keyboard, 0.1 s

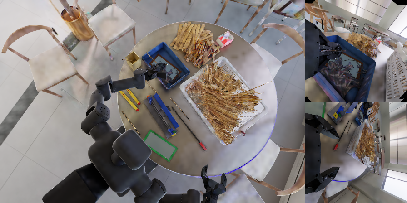R 409 1187 -191, 38 56 74, 89 0 -46, 108. L 91 1352 593, 55 59 60, 1 71 -70, 5. Camera 1450, 0 98 20, 100 0 0

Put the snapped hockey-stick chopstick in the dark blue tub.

L> d13 r5 s5 k4 x5
